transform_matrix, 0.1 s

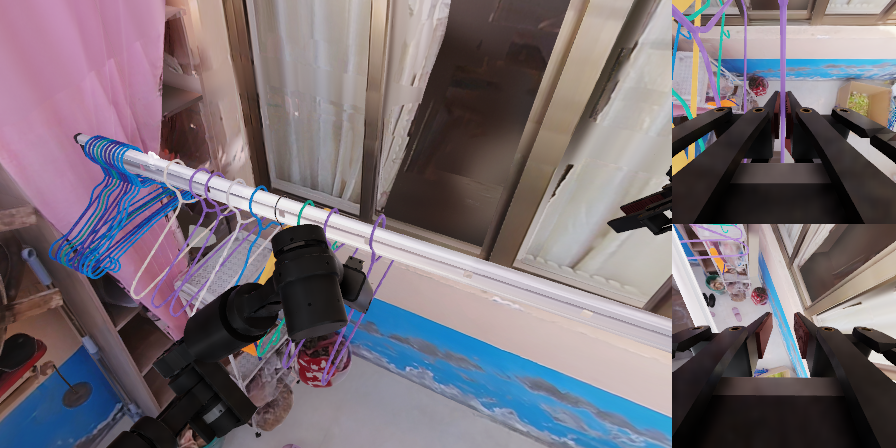R 385 -431 1666, 54 6 -84, 52 -81 28, 28. L 428 -17 1466, 38 -28 -88, -59 -81 0, 5. Camera -6 88 2086, 72 -11 -68, -15 -99 0
right matrix: 0.661 0.517 0.544 0.385 0.586 -0.809 0.057 -0.431 0.469 0.282 -0.837 1.666; gripper: 0.028
left matrix: 0.712 -0.588 0.384 0.428 -0.519 -0.809 -0.275 -0.017 0.472 -0.003 -0.881 1.466; gripper: 0.005

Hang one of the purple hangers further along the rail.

right matrix: 0.661 0.517 0.544 0.384 0.586 -0.809 0.056 -0.431 0.469 0.282 -0.837 1.666
left matrix: 0.695 -0.614 0.375 0.410 -0.543 -0.789 -0.287 -0.050 0.472 -0.004 -0.882 1.469; gripper: 0.000
